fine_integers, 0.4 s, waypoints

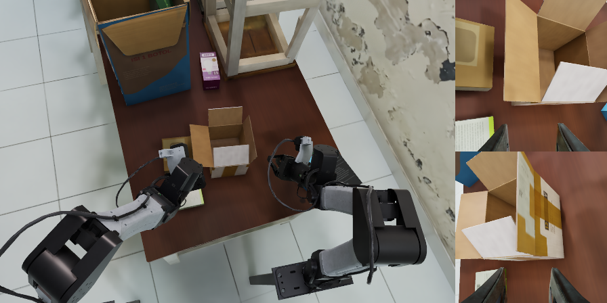R 339 -288 214, 69 38 -61, -5 -82 -57, 33. L 349 -42 211, 60 -40 -70, -5 -88 47, 35. Camera 37 4 1103, 36 -16 -92, -19 -98 9
33876,-28770,21425,-23986,3535,-9415,3349,34894,-4241,21108,25217,1477,8512,3510

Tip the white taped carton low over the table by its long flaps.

33164,-28521,20931,-24144,3621,-8820,3450,34802,-4347,22158,25053,1472,8609,3522
